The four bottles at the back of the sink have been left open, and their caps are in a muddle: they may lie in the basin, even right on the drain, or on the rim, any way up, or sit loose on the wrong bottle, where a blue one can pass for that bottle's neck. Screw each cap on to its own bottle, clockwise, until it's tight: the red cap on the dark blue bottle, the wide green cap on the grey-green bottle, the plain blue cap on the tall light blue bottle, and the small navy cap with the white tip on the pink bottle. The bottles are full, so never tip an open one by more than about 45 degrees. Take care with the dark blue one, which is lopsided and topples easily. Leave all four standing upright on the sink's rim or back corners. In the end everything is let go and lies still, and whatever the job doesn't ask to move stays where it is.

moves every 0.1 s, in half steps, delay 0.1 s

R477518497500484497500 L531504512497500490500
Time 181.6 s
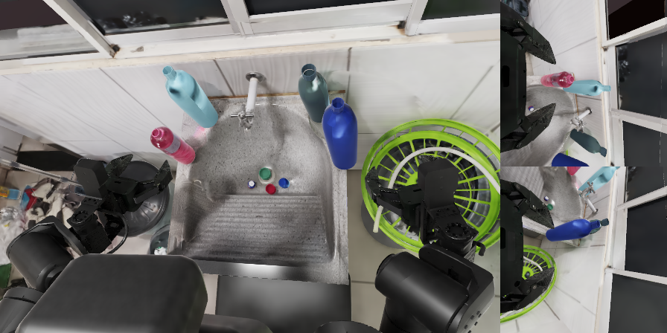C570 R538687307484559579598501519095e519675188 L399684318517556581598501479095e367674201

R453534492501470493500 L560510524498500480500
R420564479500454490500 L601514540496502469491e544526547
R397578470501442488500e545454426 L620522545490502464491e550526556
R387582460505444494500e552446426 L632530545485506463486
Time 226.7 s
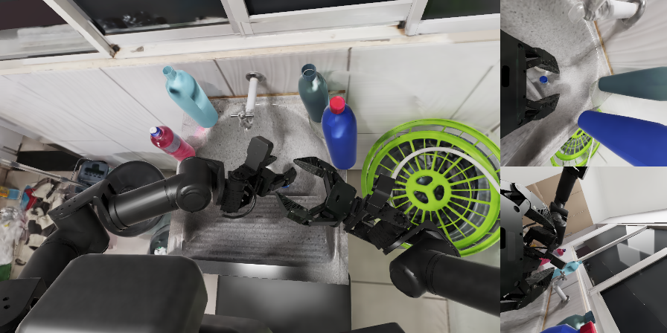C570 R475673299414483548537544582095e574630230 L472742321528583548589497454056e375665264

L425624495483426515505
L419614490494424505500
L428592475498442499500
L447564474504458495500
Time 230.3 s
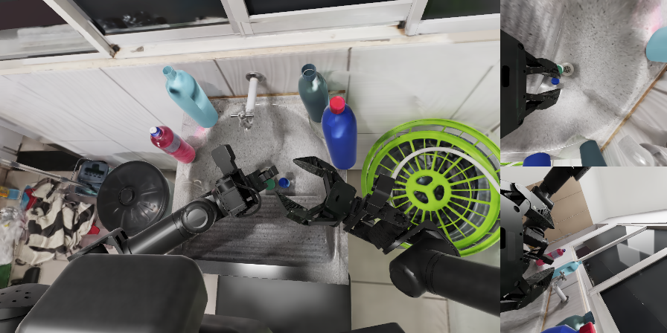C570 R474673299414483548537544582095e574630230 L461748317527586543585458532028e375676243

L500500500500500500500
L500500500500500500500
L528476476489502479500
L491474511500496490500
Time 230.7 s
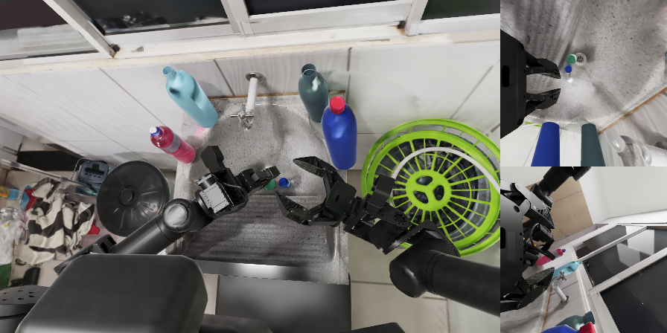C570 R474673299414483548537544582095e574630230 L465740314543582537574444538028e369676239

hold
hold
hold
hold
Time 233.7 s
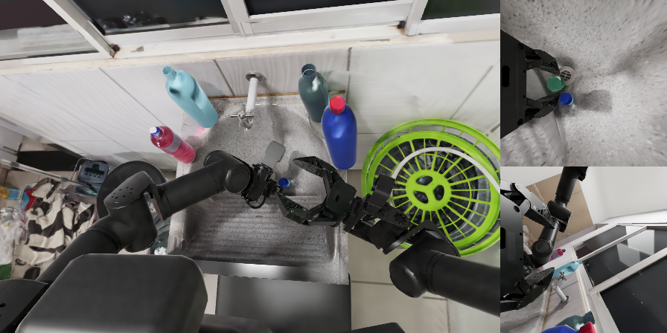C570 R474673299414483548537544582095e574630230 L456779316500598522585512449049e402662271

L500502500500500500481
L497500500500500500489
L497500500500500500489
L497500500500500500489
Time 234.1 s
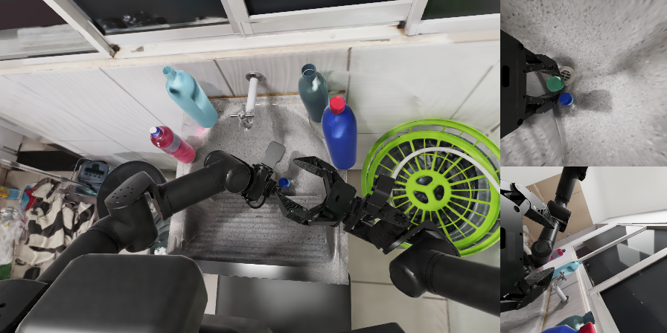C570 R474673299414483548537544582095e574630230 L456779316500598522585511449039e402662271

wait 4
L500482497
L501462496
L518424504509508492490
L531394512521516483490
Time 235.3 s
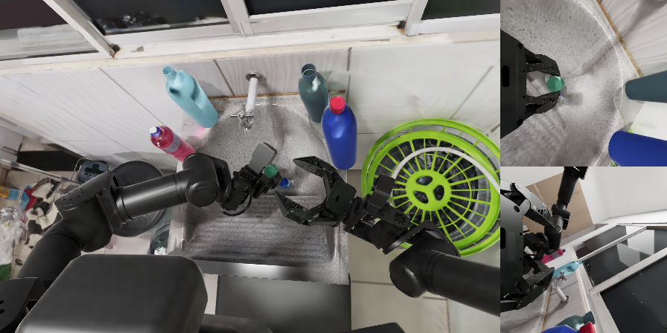C570 R474673299414483548537544582095e574630230 L463749322527584548575513435039e373659270

L510368465556540460490e373482432
L501372460556534460490
L496374459555536465490
L493382457555538469490
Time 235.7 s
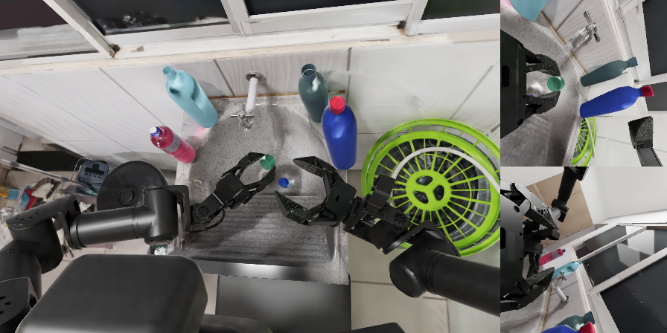C570 R474673299414483548537544582095e574630230 L466719318562543565560526425039e349654259

L490380464555538475490
L487382465554540479490
R493492499492496514489 L486378469556542483490e469474484
R483484499485492529489 L484376472559540485490e478476493
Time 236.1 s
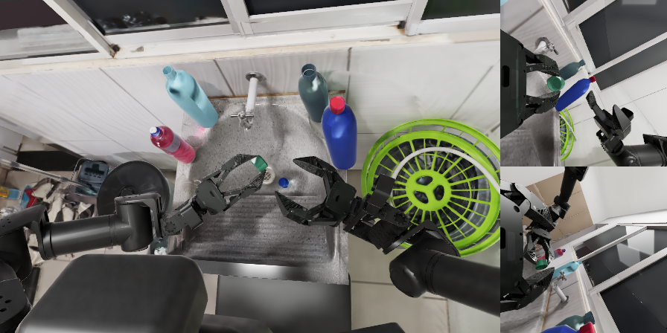C570 R475672299414481548535547581093e573632231 L465689308588500548541552425039e338647254

R465474496476488550470 L482376474557538489490
R455466493471486564475 L484378472557540491490
R457474490475486552480 L487400485548530494490
R469482491484490533491 L491430493532520497490
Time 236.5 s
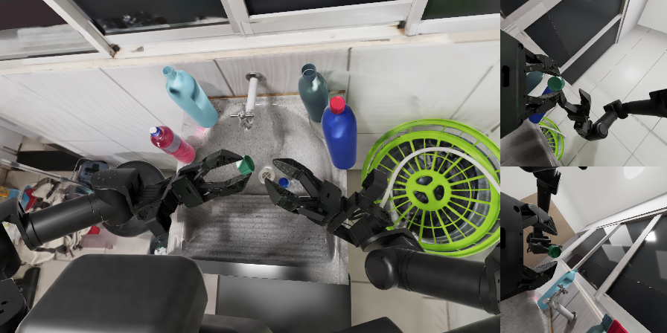C570 R469667299421460546510566574067e570637235 L462668302596481521528574438039e336642255

R486490499492496517500 L496464495516510499490
R493498499498498506500 L498486503506502499490
hold
hold
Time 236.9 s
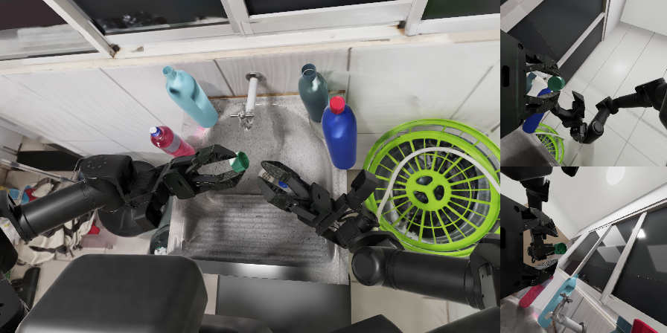C570 R466665298424454546500571571061e567641237 L461661301597479513525579445039e336640258

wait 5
R489494504500500497500
R479488511501500493500
R465476519503500490500
R459472524504500488500
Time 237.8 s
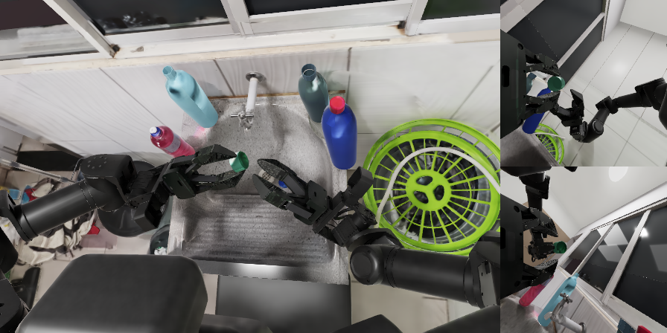C570 R463664300422457546503571571061e567640238 L461661301597478513525580445039e336640258

R468476515503500492500
R480484510
R492494504501498498466
R497496500501498498466
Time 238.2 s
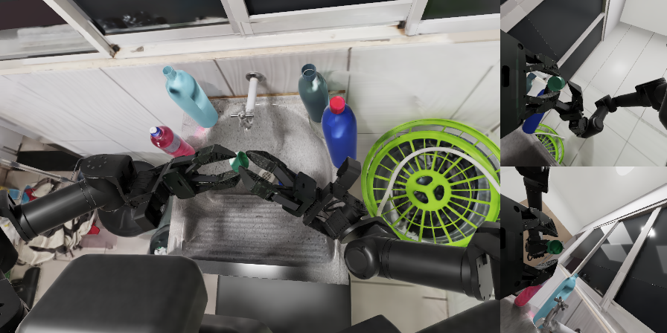C570 R458661303421460546506570571058e567639240 L461661301597478513525580445039e336640258

R500496500501500498473
R500500500500502500490
R500500500500500500490
R500500500500500500490
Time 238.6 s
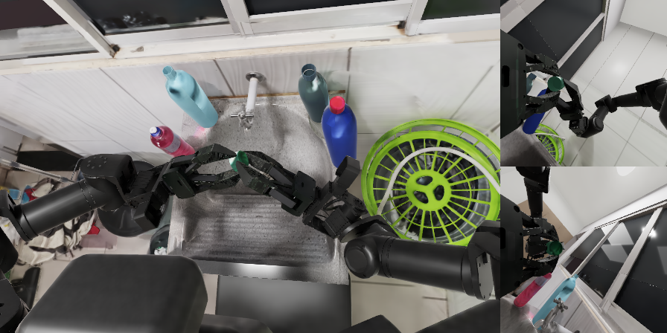C570 R458661303420460545506569572038e567639241 L461661301597478513525580445039e336640258

hold
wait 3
L501502498500500500522
L501502498500500500522
L500502500500500500518
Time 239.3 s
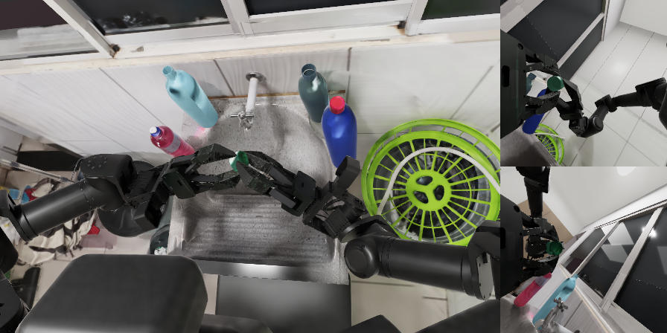C570 R458661304420460546506569572038e567639241 L461661301597478513525580445046e336640258

L499502502500500500508
R515506491 L483506499
R528514484 L467508497
R545516494505498491490 L466526504487502500500
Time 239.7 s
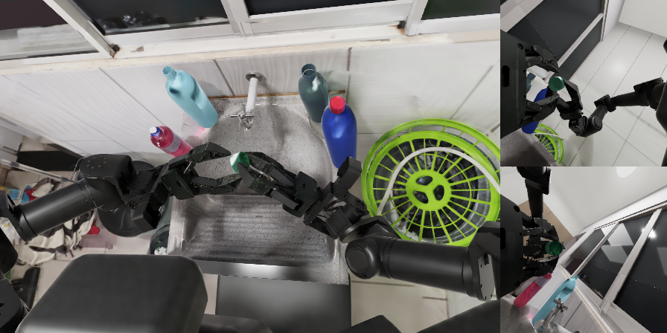C570 R459661302420460545506569572038e568638240 L460661300597478512525580445059e336640258

R554512509509494482490 L476538512476504502500
R562488561529486459490 L516566525452508500500
R564468603543478442490 L552584538430512499500
R577462636550474432490 L576594542431508497500
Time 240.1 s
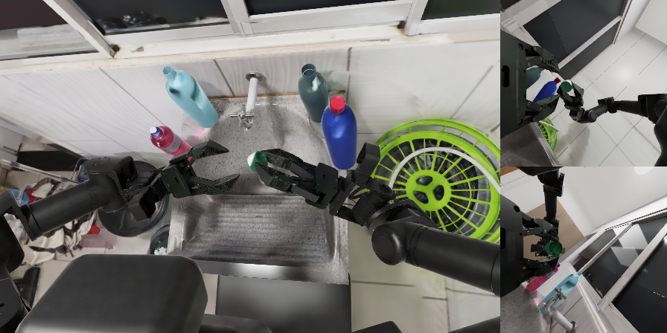C570 R468664307409473533511559580038e572629239 L459670304597481514523561424059e340643259

R578478634548470431490 L583594547441500497500
R573490638546470432490 L588592546448492495509e588570508
R562496639542470434490 L591592546452486496509e589572493
R553498637538472435490 L589588554457478497518
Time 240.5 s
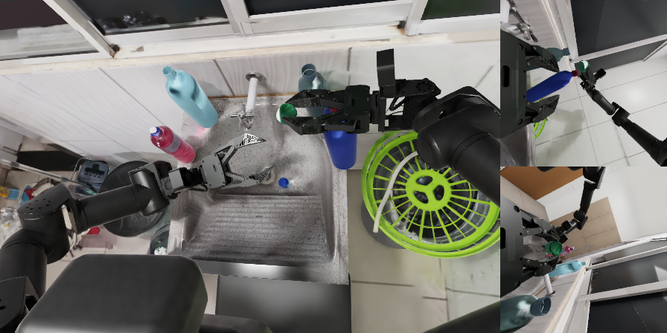C570 R483664331401515507511525596038e569617252 L476689315596485523526524406062e357656265

R545502634533474437490 L587582560461474498514
R532504606525480451490 L571576578461468508522
R520506579519486466490 L559572594461462518517
R511516539509494482490 L534546610468458528516
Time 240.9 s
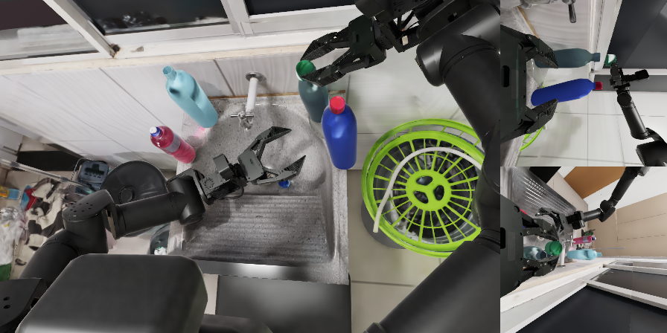C570 R493666354414552498499502600038e554611271 L492707329589499546546497411082e373664265

R501518516502498494490 L519528616470458535510
R502514501 L501504597481468528505e518478532
R498510499 L500490568488478521500e518484522
L495496536493488509500
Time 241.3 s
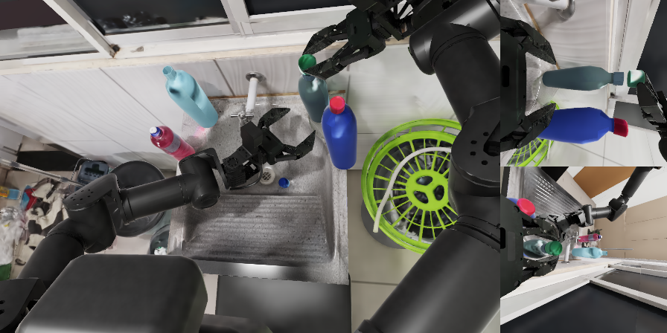C570 R494668357417556498497500600038e549612275 L494715350568530566571495429095e378661271

L502488514
L498496506
L498498506
L498498506
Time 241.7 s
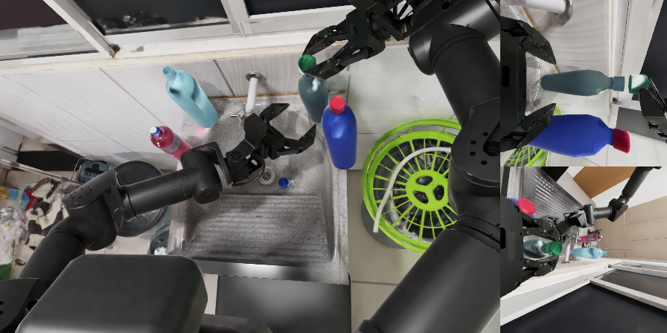C570 R494668357417556498497500600038e549612275 L494714352568531566571495430095e379660272

L499498504
hold
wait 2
R502500501500502503490 L511502511
R503500502 L521506522
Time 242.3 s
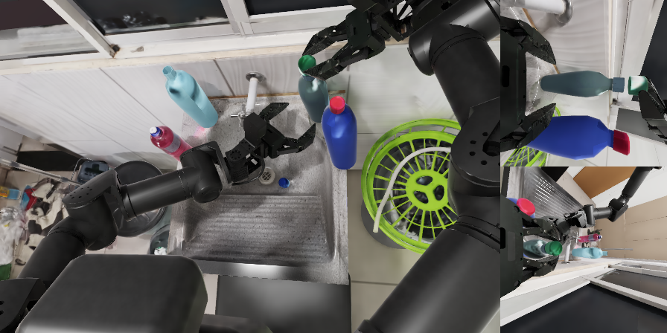C570 R493668357417556498497500600039e549612275 L494714352568531567571495430095e381660272

R504502501499500504490 L535510537503498500492
R503500502501500506490 L542516548503496500491
L536514538503498500492
L525510527501498498495
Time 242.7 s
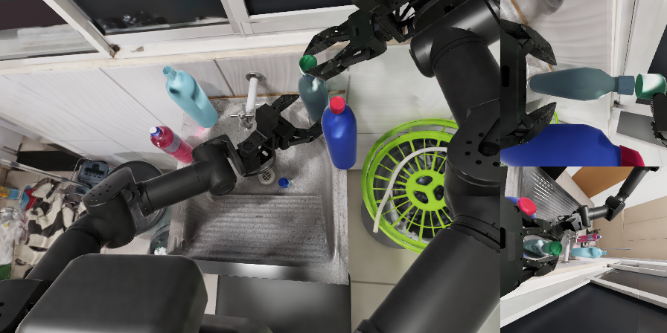C570 R494669357416554498498500600039e548614275 L502716359568530568572495431089e391661273

L509508515500498500463
L502504504500500500465
L498504499500500500470
L498502499500500500484
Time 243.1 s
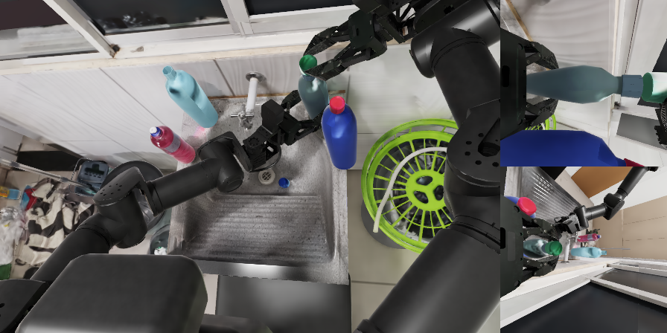C570 R494669357416554498498500600039e548614275 L504717362567529568572495431064e397661273

L500502497499500502491
L500502497499500502491
L500502497500500500491
hold
